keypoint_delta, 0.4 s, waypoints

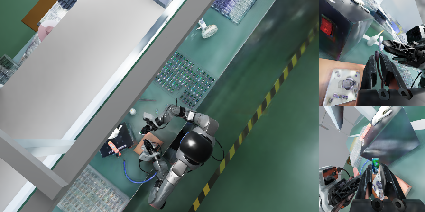R -99 1324 53, -80 33 -50, -9 76 64, 12. L -80 1332 1, -51 28 81, 53 -64 56, 8. Camera 1460, 0 99 15, 100 0 0

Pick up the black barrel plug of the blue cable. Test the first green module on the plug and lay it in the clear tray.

R552503612532542486524513476 L501501500496507496504497504
